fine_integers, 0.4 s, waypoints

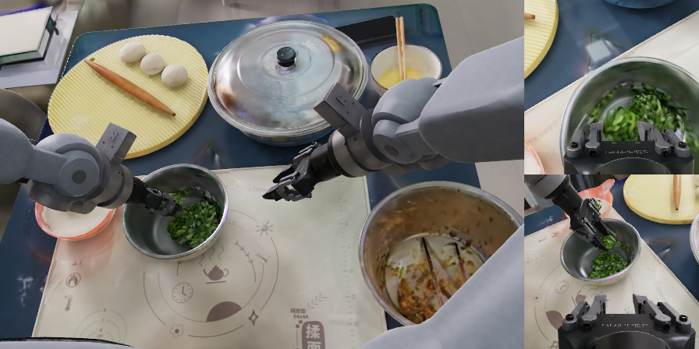R 420 -111 182, 18 66 -73, 90 -41 -15, 34. L 469 106 64, 34 -19 -92, -50 -86 -1, 47. Camera -7 -197 856, 55 13 -82, 4 -99 -13
41980,-11062,18219,-21639,-12991,-7211,3445,46872,10562,6384,28817,-7816,5950,4660

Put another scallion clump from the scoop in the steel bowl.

41917,-10983,18158,-21687,-12890,-7170,3550,46977,9629,4485,28522,-8373,5758,4432
